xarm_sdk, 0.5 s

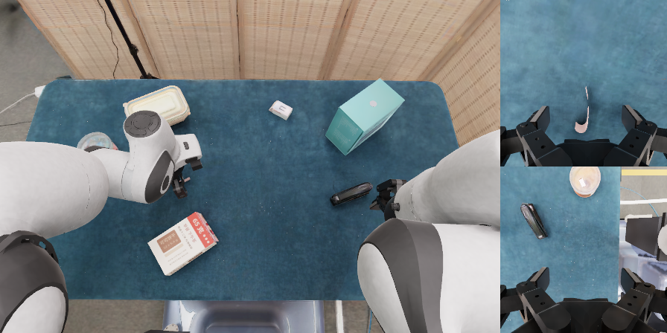R 329 -249 309, -1 0 -100, -100 1 1, 85. L 511 200 29, 1 0 -100, -92 -39 -1, 85. Camera 228 -14 848, 38 1 -93, 4 -100 1
right.set_servo_cartesian([329.3, -249.0, 309.1, 179.5, 0.0, -90.6])
right.set_gripper_position(849)
left.set_servo_cartesian([511.2, 199.5, 28.7, -179.4, -0.2, -67.1])
left.set_gripper_position(850)

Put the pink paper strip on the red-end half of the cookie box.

left.set_servo_cartesian([508.2, 199.8, 28.7, -179.7, -0.1, -67.1])
